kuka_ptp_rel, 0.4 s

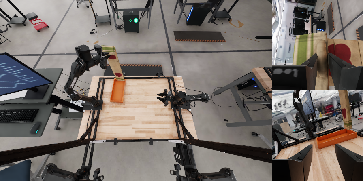R joints 5 9 4 5 15 15, 26 -214 208, 18 98 0, 95 -18 -27, 35. L joints 45 77 112 -48 -4 80, 264 211 519, 74 -63 -24, -28 5 -96, 14. Camera -288 -9 1029, 42 1 -91, -1 -100 -2

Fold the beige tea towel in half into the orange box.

R: GRIP(36.4)
L: PTP_REL {A1 1.06, A2 0.24, A3 0.42, A4 -0.05, A5 -0.57, A6 0.05}
L: GRIP(0.0)
